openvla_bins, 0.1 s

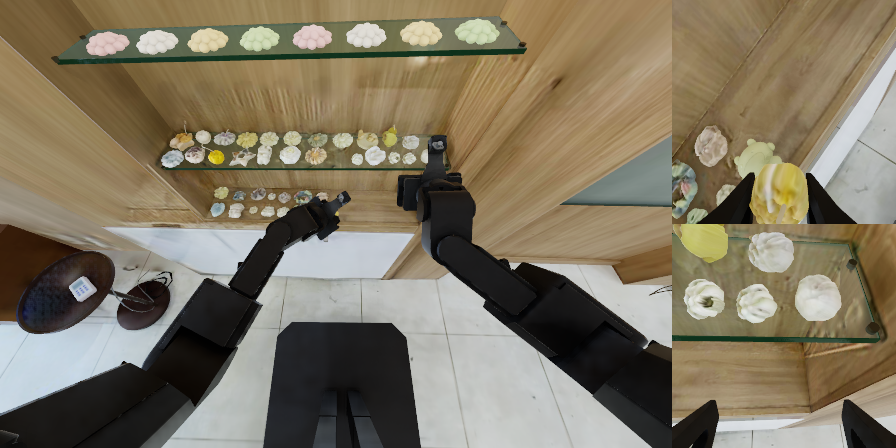R 196 -94 492, 13 -41 90, 99 -1 -15, 72. L -10 -29 637, 40 -17 90, 56 82 -9, 28. Base. Camera 716, 0 -49 -87

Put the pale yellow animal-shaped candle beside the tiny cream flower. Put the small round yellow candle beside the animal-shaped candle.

130 121 121 128 128 131 185 134 126 137 128 127 125 57 128 128 128
